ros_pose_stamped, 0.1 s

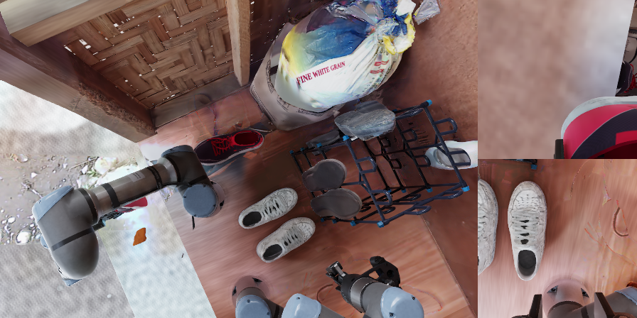R 272 -150 414, -16 -2 -99, 14 -99 0, 44. L -309 323 -40, 98 3 -21, 20 18 96, 12. Camera 143 207 1368, 3 7 -100, 90 -43 0
right_pose: {position: {x: 0.2718, y: -0.1499, z: 0.4137}, orientation: {x: 0.994, y: 0.072, z: -0.082, w: 0.006}}
right_gripper: {position: 0.0442}
left_pose: {position: {x: -0.3094, y: 0.3232, z: -0.0400}, orientation: {x: 0.490, y: 0.602, z: 0.412, w: 0.476}}
left_gripper: {position: 0.0118}

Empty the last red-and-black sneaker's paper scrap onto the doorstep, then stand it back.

right_gripper: {position: 0.0446}
left_pose: {position: {x: -0.3103, y: 0.3231, z: -0.0400}, orientation: {x: 0.491, y: 0.602, z: 0.412, w: 0.476}}
left_gripper: {position: 0.0004}
